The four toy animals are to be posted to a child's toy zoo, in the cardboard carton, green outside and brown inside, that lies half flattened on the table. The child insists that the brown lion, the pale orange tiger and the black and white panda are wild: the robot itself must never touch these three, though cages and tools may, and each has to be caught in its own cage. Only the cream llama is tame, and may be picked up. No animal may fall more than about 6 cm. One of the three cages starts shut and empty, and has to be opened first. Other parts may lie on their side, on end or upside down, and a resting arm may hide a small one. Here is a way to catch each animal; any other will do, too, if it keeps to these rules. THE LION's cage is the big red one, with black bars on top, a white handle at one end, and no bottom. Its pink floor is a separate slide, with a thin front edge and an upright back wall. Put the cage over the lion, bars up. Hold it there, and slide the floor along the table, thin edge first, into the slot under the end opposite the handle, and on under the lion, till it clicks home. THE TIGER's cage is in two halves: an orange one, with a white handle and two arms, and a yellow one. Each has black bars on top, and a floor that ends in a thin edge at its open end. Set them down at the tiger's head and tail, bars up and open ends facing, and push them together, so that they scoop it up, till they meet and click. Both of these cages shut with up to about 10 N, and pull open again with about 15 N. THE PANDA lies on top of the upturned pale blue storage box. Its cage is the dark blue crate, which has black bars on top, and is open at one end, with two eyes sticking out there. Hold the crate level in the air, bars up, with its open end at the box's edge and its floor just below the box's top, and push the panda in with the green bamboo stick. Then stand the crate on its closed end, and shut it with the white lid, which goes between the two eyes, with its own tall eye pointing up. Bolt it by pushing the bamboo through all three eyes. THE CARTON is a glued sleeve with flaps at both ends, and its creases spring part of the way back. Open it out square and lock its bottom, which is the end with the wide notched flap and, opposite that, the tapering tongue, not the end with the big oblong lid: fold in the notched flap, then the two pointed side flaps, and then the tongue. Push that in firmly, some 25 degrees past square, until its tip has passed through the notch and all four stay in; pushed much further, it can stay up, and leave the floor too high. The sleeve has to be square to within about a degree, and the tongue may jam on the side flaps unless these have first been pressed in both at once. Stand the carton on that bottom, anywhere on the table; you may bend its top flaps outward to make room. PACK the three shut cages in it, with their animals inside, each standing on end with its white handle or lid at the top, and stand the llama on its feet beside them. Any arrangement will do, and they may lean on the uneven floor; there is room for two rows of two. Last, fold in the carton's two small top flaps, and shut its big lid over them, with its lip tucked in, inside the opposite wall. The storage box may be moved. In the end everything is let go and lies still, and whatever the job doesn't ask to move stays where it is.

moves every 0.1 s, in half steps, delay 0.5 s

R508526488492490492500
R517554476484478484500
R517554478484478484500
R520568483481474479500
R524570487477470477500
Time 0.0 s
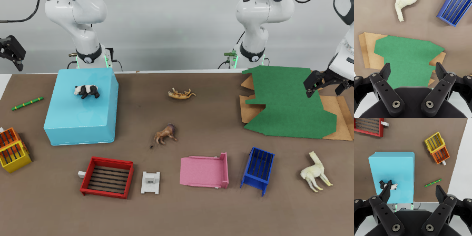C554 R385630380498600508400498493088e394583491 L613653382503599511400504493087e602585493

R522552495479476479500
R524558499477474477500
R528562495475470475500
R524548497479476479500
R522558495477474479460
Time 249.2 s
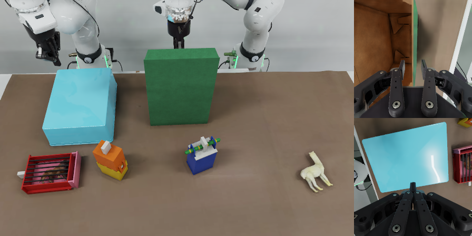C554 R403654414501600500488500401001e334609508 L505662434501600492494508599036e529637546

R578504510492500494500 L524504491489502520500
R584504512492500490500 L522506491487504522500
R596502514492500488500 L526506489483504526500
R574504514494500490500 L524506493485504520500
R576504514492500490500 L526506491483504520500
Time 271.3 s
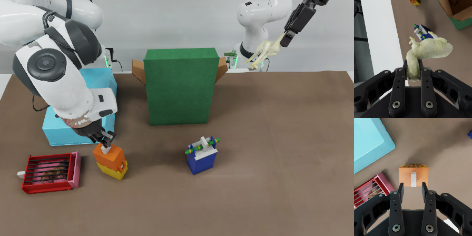C554 R447671349506599513590500456039e379621440 L570611392457578454523559578024e586587539

L435462538497520480490
L433462538497520480490
L429462538499522478490
L421458542499524476490
L431464532498520482490e482500488
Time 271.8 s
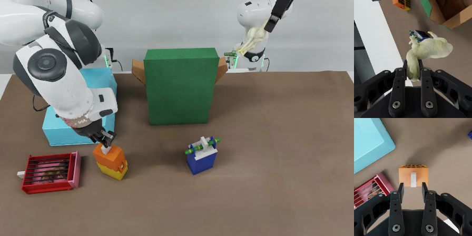C554 R447672350506599513590500456039e379621440 L558603399463583459542554573024e584587540

L429462528498522482490e485498480
L427462528499524480490
L421458528499528476490
L434464518501524480490
L432464518501524480490
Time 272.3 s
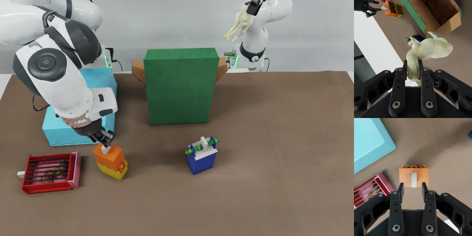C554 R447672350506599513590501456039e379621440 L547596407469587463557549566024e583587539

L427464520501526480490
L417460524501530478490
L434468518500524484490
L431492520501528480490
L429518522503532474490
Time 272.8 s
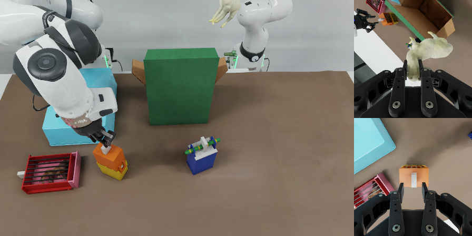C554 R447672350506599513590501457039e379621440 L537590413476590465569541559024e582587537

L438526518503530476490
L442548517503532478490
L454564513501534478490
L460582513501536476490e477510519
L466574511501530480490e477510521
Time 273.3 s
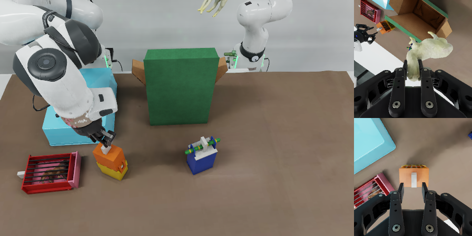C554 R447672350506599513590501457039e379621440 L527586418484593468581531550024e581586532

L466582511499528478490
L470588511495530476490
L470598513495532474490
L476582511495526478490
L478584515493526476490
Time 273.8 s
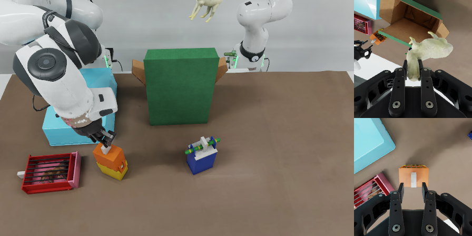C554 R447671350506599513590500456039e379621440 L518597421492596472591518536024e580586530

L478588515493528474490
L473598519493532472490
L478582515495528478490
L482584510495526478490e471520539
L488580502495524480490e469520535
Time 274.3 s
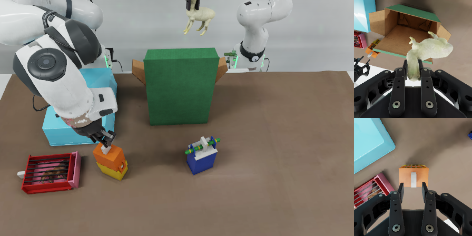C554 R447671350506599513590500456039e379621440 L513609423499596474596508525024e578587532

L492572496492520482490
L500566484492516486490
L507556476492512490490
L509548472494508492490
L509536476494508492490
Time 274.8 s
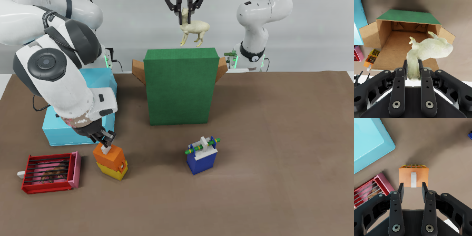C554 R447671350506599513590500456039e379621440 L508622425506596473599497512024e577587534

L507532480494508492490
L504528482496508494490
L502530484496508494490
L502530482496508494490
L500532482496510494490
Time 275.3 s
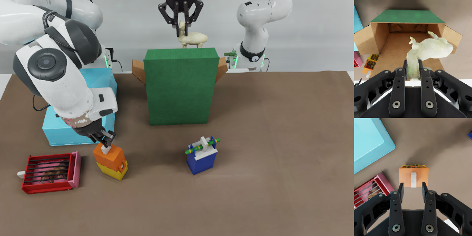C554 R447672350506599513590500456039e379621440 L508630422508596472599494509024e575588534

L500532482496510494490
L498530486498510496490
L498526488498508496490
L498522492498508496490
L496518494498508496490
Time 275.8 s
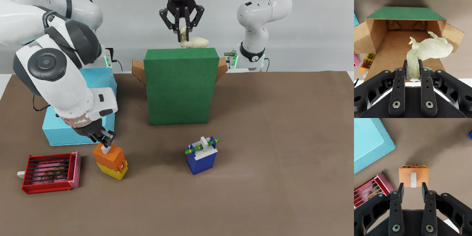C554 R447672350506599513590500456039e379621440 L508633420509595471599493510024e574588534

L496518494498510496490
L496518494498510496490
L498516496498508496490
L500510498
hold
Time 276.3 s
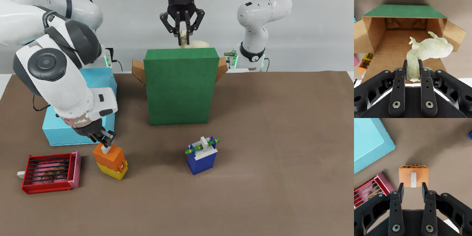C554 R447672350506599513590500456039e379621440 L509634419509595471599493510024e574588534

hold
L502496502
L502496502
L502496502
hold
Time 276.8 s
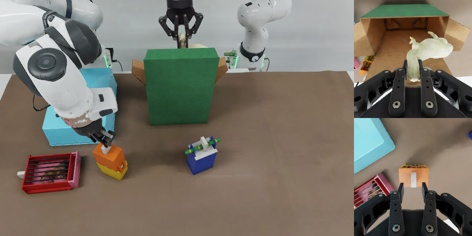C554 R447672350506599513590500456039e379621440 L508637418510595470599491505024e573589533

hold
hold
hold
hold
hold
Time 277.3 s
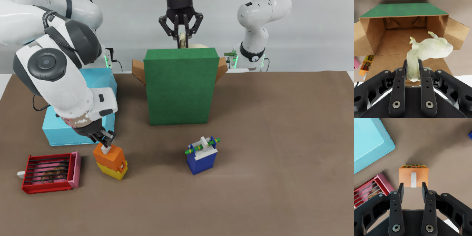C554 R447672350506599513590500456039e379621440 L508636418510594469599491505024e573589534

hold
hold
hold
hold
L502516498
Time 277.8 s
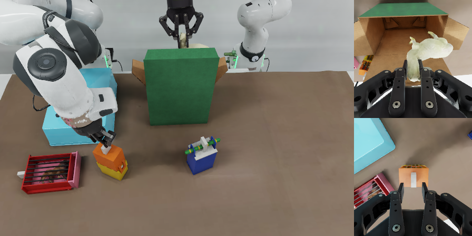C554 R447672350506599513590500456039e379621440 L508636418510594469599491505023e572589535

L502530494496502500490
L504544490494504498490
L502552488492504498490
L502556492490506496490
L500556494490506496490
L500556496490506496490
L498554496492504496490
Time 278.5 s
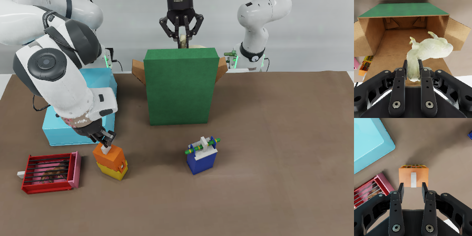C554 R447672350506599513590500456039e379621440 L509639417510594469599491505023e572589535

L498554496494504498490
L496554494496504498490
L496554494
L496554494
L494554492
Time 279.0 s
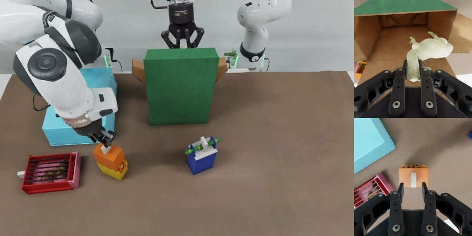C554 R447672350506599513590500456039e379621440 L510650414510593464599490503023e571590537

L492554490
L490556490
L488556492
L486558492e491498478
L482558494e493496476
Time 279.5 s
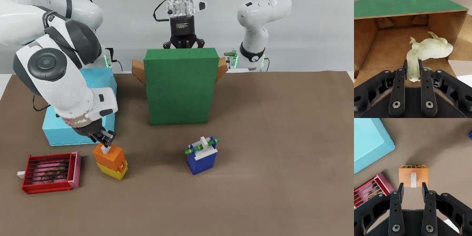C554 R447672350506599513590500456039e379621440 L511658412511592463599489502023e570591537

L482560494
L480560495
L478560497
L476560499504500506490
L474560499504500506490
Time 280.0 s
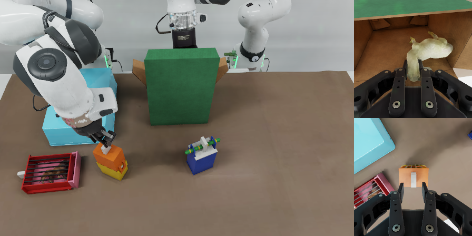C554 R447672350506599513590500456039e379621440 L514669409512591461599487502023e568591536

L474560501504500508490
L472560501504500508490
L470560503504500508490
L468544505506500508490
L466540507506500508490
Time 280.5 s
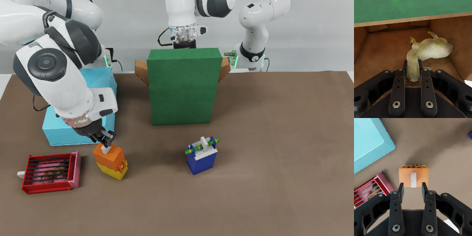C554 R447672350506599513590500456039e379621440 L515677407514591460599486502023e565592534

L464534509504502510490
L464534509504502510490
L464526511504502510490
L464524513504500508490e513488472
L462522513504500508490e511490472
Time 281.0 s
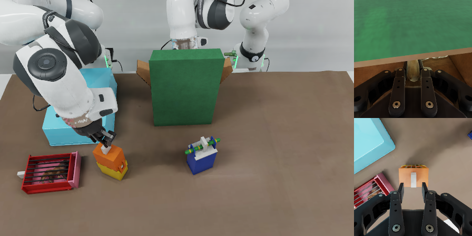C554 R447672350506599513590500456039e379621440 L517686406515591461599485503023e563593531

L462522513504500508490
L462524513504500510490
L462522513504502510490
L460518513504502510490
L458512515504502510490
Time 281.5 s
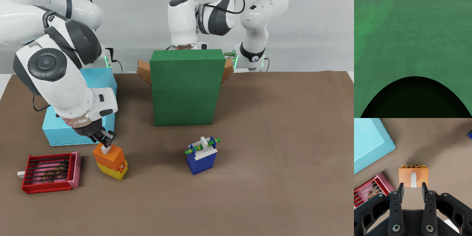C554 R447672350506599513590500456039e379621440 L518691405515591461599485502023e562593529

L458508515504500510490
L458504515504500510490
L458502515504500510490
L458502515504502510490
L460500513504502510490
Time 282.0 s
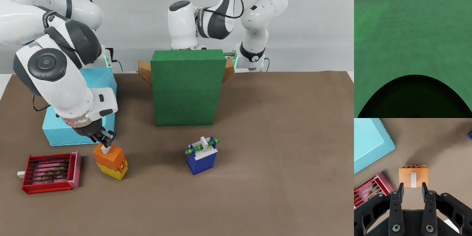C554 R447672350506599513590500456039e379621440 L518694405515591461599484502023e561593528

L470498509504502508490
L482496506
L490498504
L496500504
hold
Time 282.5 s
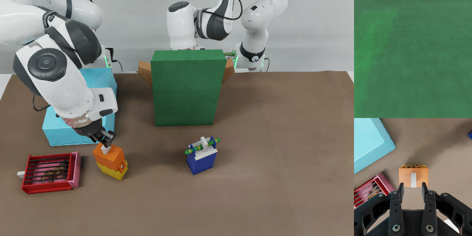C554 R447672350506599513590500456039e379621440 L515695406513591461599487502023e561593527

hold
L504500504
L504500504
L504500502
L506502500
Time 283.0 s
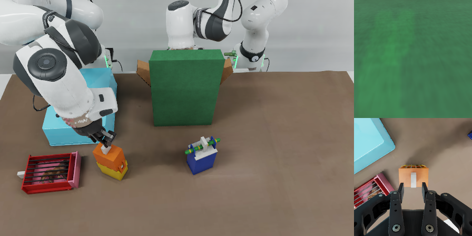C554 R447672350506599513590500456039e379621440 L512695406510592462599490501023e564591525

L508502500
L508502500
L508502500
L508492500
L508484500
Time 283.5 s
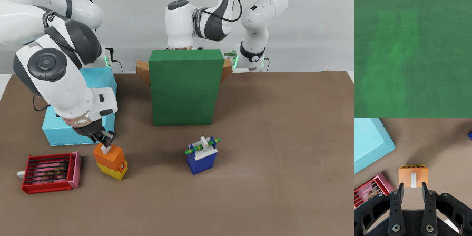C554 R447672350506599513590500456039e379621440 L512695407509592462600490501023e564591525

L512482498
L512482496502500498490
L516488494
L518492494504502498490
L516496494
L514498494506504498490
L508504496506506500490
L504506496504506500490
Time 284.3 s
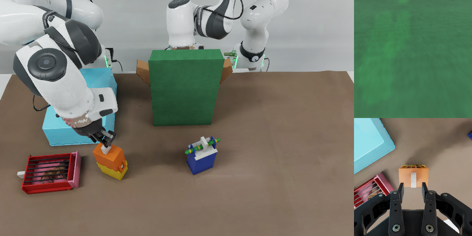C554 R447672350506599513590500456039e379621440 L514693407510593464599490503023e565591526

L500510494504506500490
L498512494504508500490
L496510492504508502490
L496510492502508502490
L496510492502508502490
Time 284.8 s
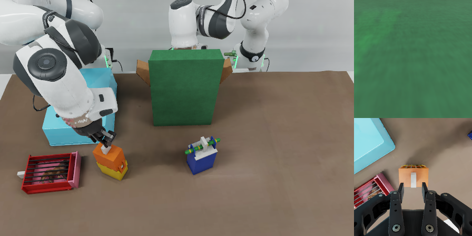C554 R447672350506599513590500456039e379621440 L516693407512593465599489504023e565590526

L496508492502508502490
L496510492502508502490
L496508492502508502490
L496508494504506502490
L496504496
L494502498
L496502498
L496502500
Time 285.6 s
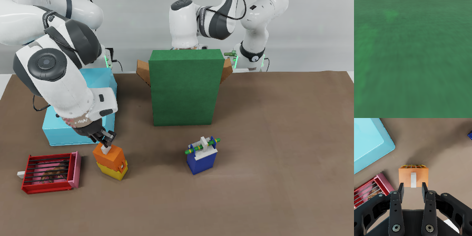C554 R447672350506599513590500456039e379621440 L517694407512593465599488503023e565590525

L496500500
L496500502
L496500502
L496500502
L496500502
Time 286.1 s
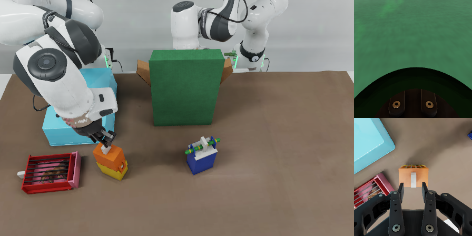C554 R447672350506599513590500456039e379621440 L517695406510593466599489501023e566590524

L496500502
hold
hold
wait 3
L502496498
L502496498
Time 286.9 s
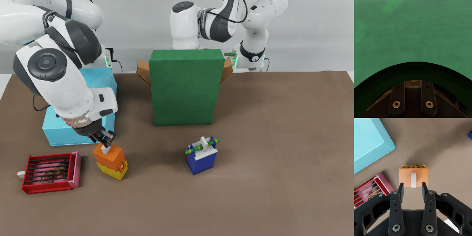C554 R447672350506599513590500456039e379621440 L516695406510593466599489501023e566590523

L502496498
L502498498
L502498496502498498490
L502500494504498498490
L502502494506500498490
L498502496504500500518
L498502498504502500518
L496502500504502500518
L494502502504502500513
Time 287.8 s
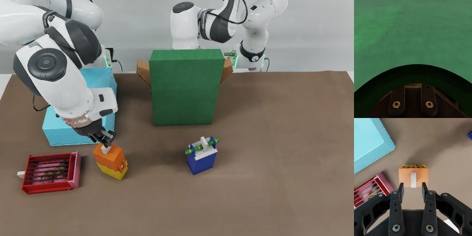C554 R447672350506599513590500456039e379621440 L516696406510594467599490501023e566590522

L494502502
L496502502
hold
hold
hold
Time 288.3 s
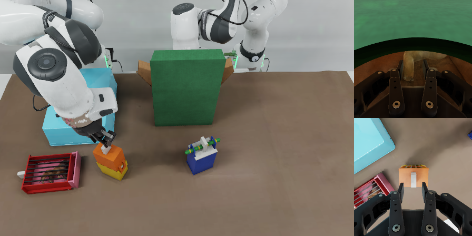C554 R447672350506599513590500456039e379621441 L517696406511594469599489502041e566590521

hold
hold
L498470508
L496442518
L491414526
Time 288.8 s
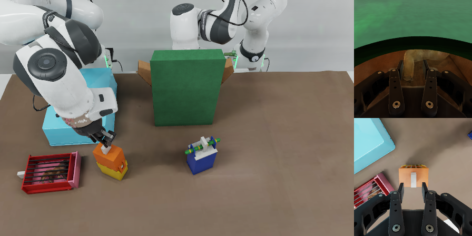C554 R447672350506599513590500456039e379621441 L516696406510595470599490501042e566589520

L489400532
L489396534
L493394534492500498500
L497390534490498498500
L499388534490498498500
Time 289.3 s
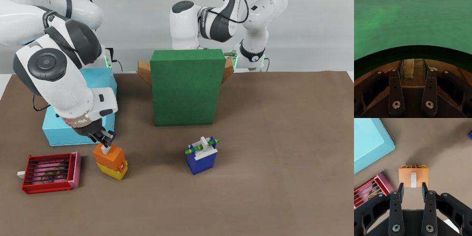C554 R447672350506599513590500456039e379621441 L516691407510595472599490501042e568589522

L499386536490498498500
L497386538490498498500
L501388538490496498500
L505390540492494500500
L533410537496486504500
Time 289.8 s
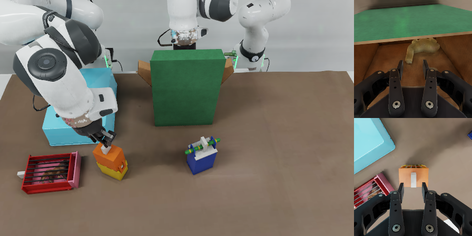C554 R447672350506599513590500456039e379621441 L513675413509596474600490499042e572588528

L561428534498478506500
L573448528498476506500
L583460526500472508500
L589470528500470508500
L597474531500466510500
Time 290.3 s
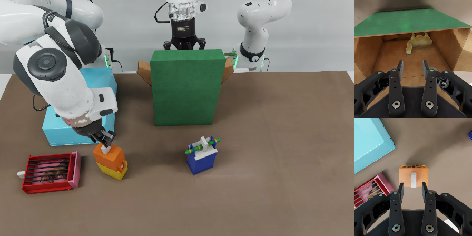C554 R447672350506599513590500456039e379621441 L513657418511596473599489502042e573589536

L573480528496474508500
L575480526496472508500
L577480528498470508500
L589476526500466510500
L571480524498470508500
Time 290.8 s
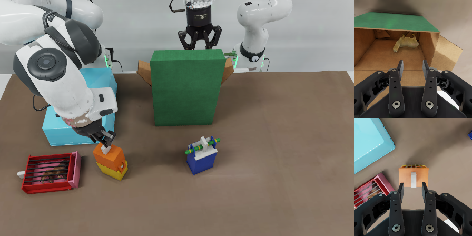C554 R447672350506599513590500456039e379621441 L527650420511597480598492517042e574590541

L572480516496468510492
L576482510498466510492
L588480506500462510492
L592482492500458510500
L589484480500458510500
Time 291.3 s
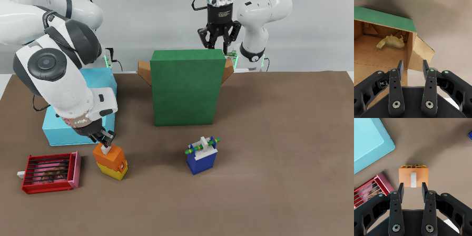C554 R447672350506599513590500456039e379621441 L542647422511598486595494531042e575591544

L583486470502458510500
L555490479500468508500
L547494467502470510500
L543496457504468512500
L547496447504466512500
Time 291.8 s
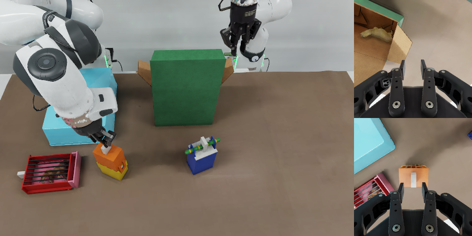C554 R447671350506599513590500456039e379621441 L558644420509599491588496548034e575591543

L537496451504470510500
L533498453504474510500
L527498457504476508500
L523496463502478506500
L521494467502480502500
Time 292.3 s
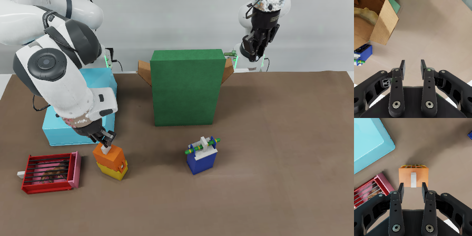C554 R447671350506599513590500456039e379621441 L571645414506600495578498562034e574589537

L519494470500482500500
L515494476500484498500
L515494480500486498500
L513494480500486498500
L515494480500486498500
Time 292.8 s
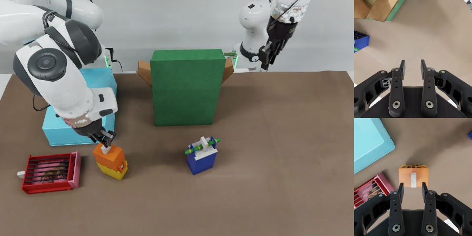C554 R447672350506599513590500456039e379621441 L577646407500600499570500571034e577586528

L515494480500488498500
L510494484500490496500
L506492490498492496500e496500492
L502492494498492496500e494502498
L500490496498492494500
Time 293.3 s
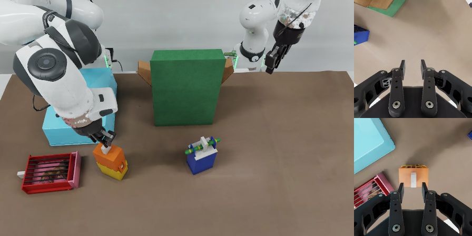C554 R447671350506599513590500456039e379621441 L580647404498600501566501575034e579585523

L498490498498492496500
L498490500498492496500
L500492500498494496500
L502494500
L502496502
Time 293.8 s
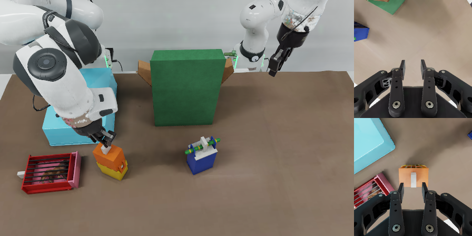C554 R447671350506599513590500456039e379621441 L581647402498600501565500576034e580585521

hold
hold
hold
hold
R502500504486500506500
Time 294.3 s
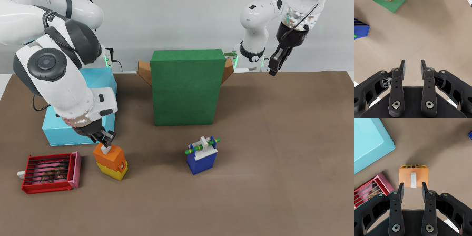C554 R447671350506599513590500456039e379621441 L581646402499600501563500578034e579585521

R504500508474500511500
R502502510472500513500
R493504520463500521500
R489506524457500525500
R489508522463500523500
R487508522474500517500
R486508516484500512500
